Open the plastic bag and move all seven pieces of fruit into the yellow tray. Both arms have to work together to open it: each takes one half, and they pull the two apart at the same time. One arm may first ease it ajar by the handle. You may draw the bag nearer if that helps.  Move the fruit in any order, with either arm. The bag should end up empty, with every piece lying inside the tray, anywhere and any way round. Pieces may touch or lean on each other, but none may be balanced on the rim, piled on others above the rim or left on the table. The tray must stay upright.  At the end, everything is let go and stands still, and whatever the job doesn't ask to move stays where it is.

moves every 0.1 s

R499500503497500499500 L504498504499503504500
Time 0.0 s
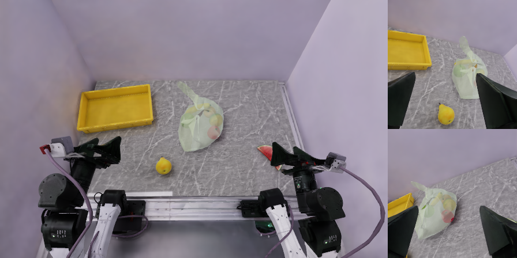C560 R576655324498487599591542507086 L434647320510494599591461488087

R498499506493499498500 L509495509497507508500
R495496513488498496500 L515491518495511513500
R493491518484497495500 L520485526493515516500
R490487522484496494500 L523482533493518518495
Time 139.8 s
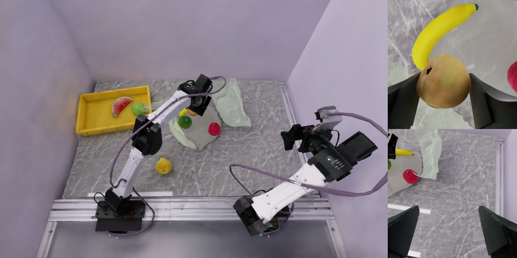C560 R588659340482531593598499520084 L499719404508585551589517458064

L477429503509500488500
L478432502508501488500
L473448495504502490500
L465455490501502491500
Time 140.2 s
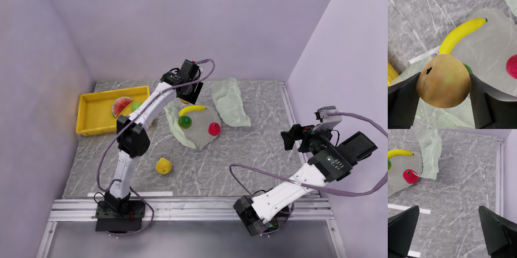C560 R588659340482531593598499520084 L491698406515579560591512461064

L457460490499502491500
L455460491500501490500
L458465490499502490500
L461477487497503491500
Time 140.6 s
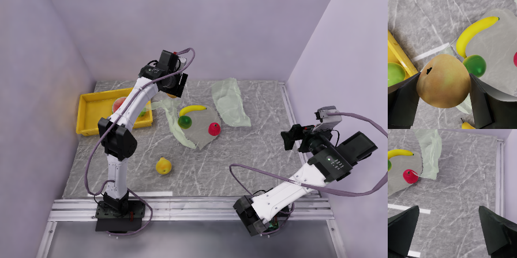C560 R588659340482531593598499520084 L475687405519576562593505464064

L462484487495504492500
L460491486494504492500
L473493488495504494500
L473495487495504494500
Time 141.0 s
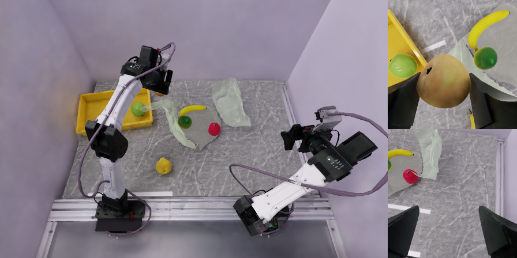C560 R588659340482531593598499520084 L462684404522578559594500466064

L473495487495504493500
L465496487494504492500
L471495488495503493500
L469497489496502494500
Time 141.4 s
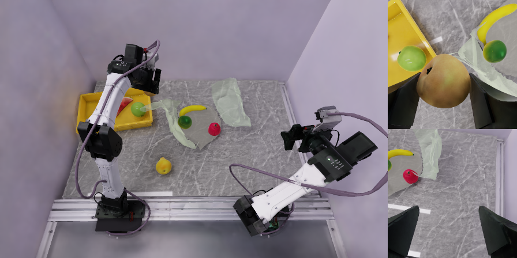C560 R588659340482531593598499520084 L451684404524579556595494468064

L472499489497504493500
L468500489497504492500
L476499490498504493500
L473502492499503493500
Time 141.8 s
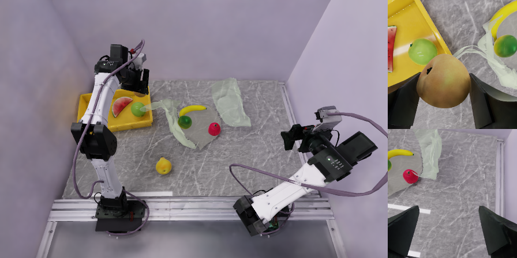C560 R588659340482531593598499520084 L439685403525580555595491470064

L476507492499504493500
L472511493499504492500
L478505497501503493500
L477508500503502493500
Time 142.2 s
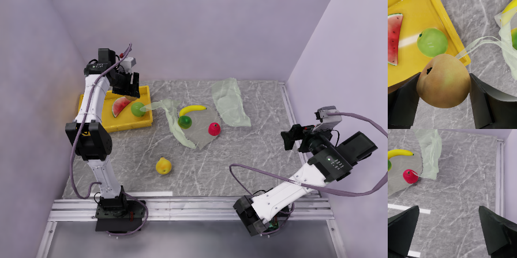C560 R588659340482531593598499520084 L429690401527581552595486472064

L481513502504503493500
L478521502504503493500
L483513503504503494500
L483514504506502494500
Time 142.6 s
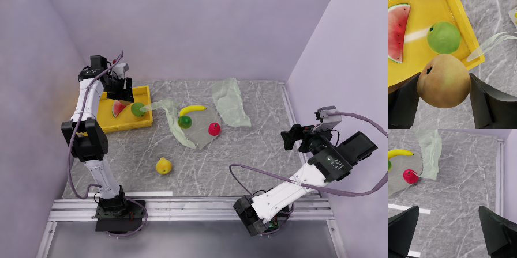C560 R588659340482531593598499520084 L421698401528581551595484474064

L487518505506503494500
L487530503505503493500
L489521502504503494500
L488521505505503494500
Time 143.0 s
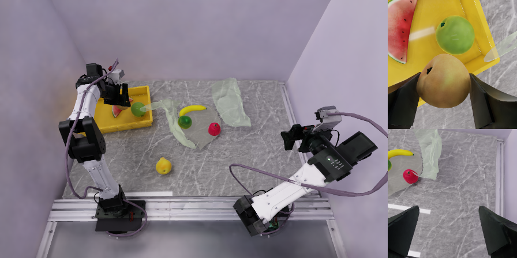C560 R588659340482531593598499520084 L415706401529580552595482475064

L489523506505503494500
L487535504504503493500
L490532501502502494500
L493537504501502494500
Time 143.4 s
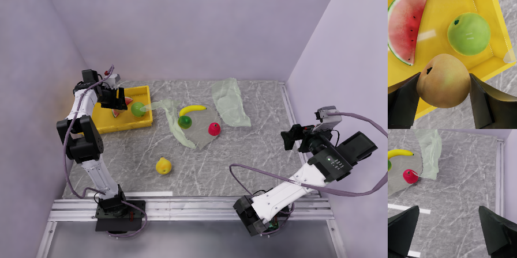C560 R588659340482531593598499520084 L410713401530579554595481476064

L498537506501502494500
L501539506501503494500
L500538503500502494500
L500528502500502494500
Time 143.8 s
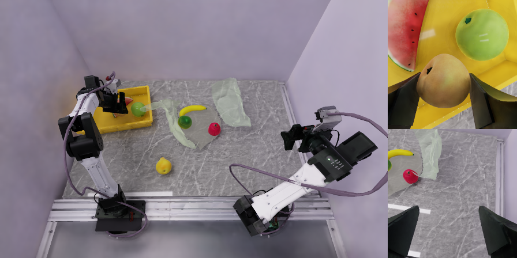C560 R588659340482531593598499520084 L408723402530579553595480476064

L503522501500502494500
L506518500500503494500
L509519498499503494500
L510521496498503494500
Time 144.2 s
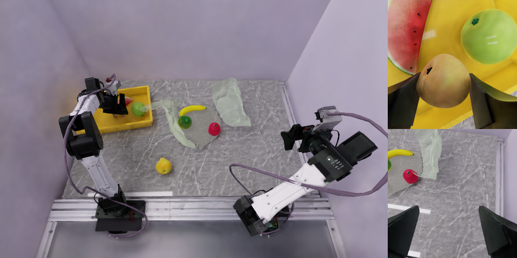C560 R588659340482531593598499520084 L407726403530579554595480476064

L510522496497503494500
L511521496497503494500
L511520496497503494500
L511519496498503494500
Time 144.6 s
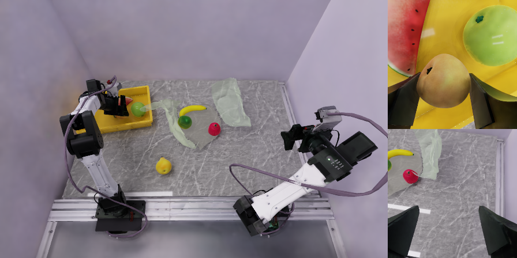C560 R588659340482531593598499520084 L407729402530579553595479477064

L511516495498502494517
L511514496498502494517
L510512496498502494514
L509511496499502494500
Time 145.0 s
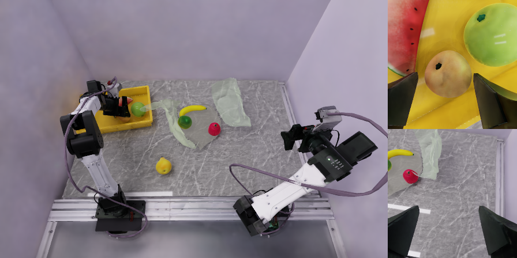C560 R588659340482531593598499520084 L408730402530579553595479477079

L509511496498502494500
L510511496498502494500
L510510496498502494500
L507507496499502496500
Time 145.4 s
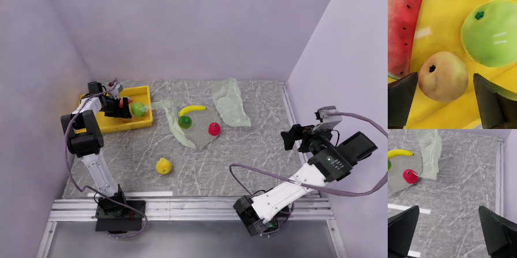C560 R588659340482531593598499520084 L409733401534579551594475476079

L504502498499501497500
L502498500
L500497502
L500497502
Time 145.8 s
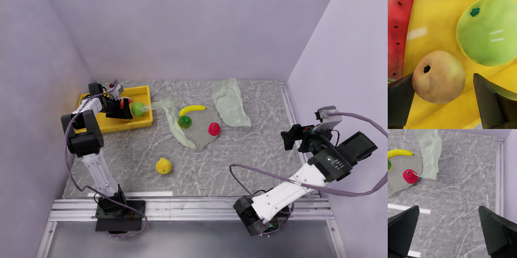C560 R588659340482531593598499520084 L410733401536578550593473475079

L499498502
L499497501
L498497502
L499497502
L499497501
hold
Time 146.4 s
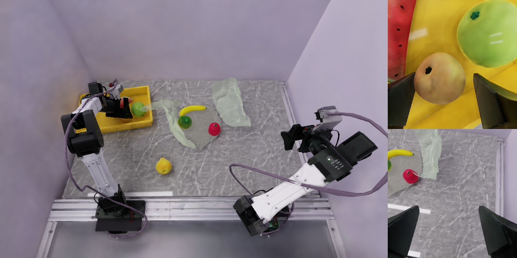C560 R588659340482531593598499520084 L410733401536578551593473475079

hold
hold
hold
hold
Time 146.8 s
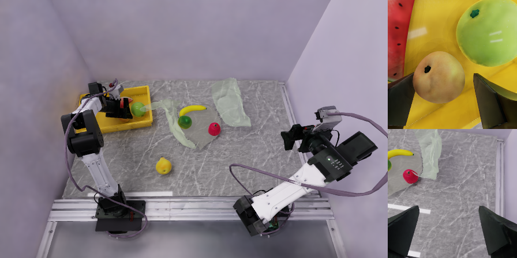C560 R588659340482531593598499520084 L410733401536578550593473475079

hold
L500492497499500500500
L501485492497500500500
L503470490496500500500
L504457489496501501500
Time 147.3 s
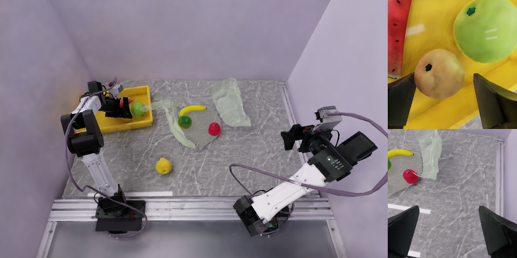C560 R588659340482531593598499520084 L411730400537580547593471476079

L511441488498503504500
L516430486499505507500
L523424483500507509500
L526423483501508510500
